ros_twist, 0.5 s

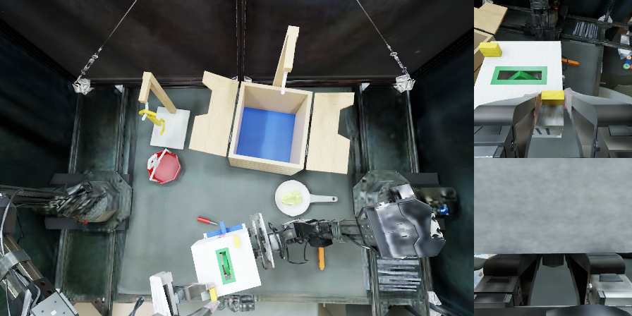R -132 32 149, -24 96 16, 97 24 -1, 22. L -182 60 346, 20 -76 -62, -97 -25 -1, 23. Camera -1 1 881, 17 2 -98, 0 -100 -2

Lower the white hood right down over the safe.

right_twist: {linear: {x: 0.000, y: 0.000, z: 0.000}, angular: {x: 0.00, y: 0.00, z: 0.00}}
right_gripper: {position: 0.000}
left_twist: {linear: {x: -0.003, y: 0.001, z: -0.093}, angular: {x: 0.01, y: 0.00, z: -0.02}}
left_gripper: {position: 0.000}
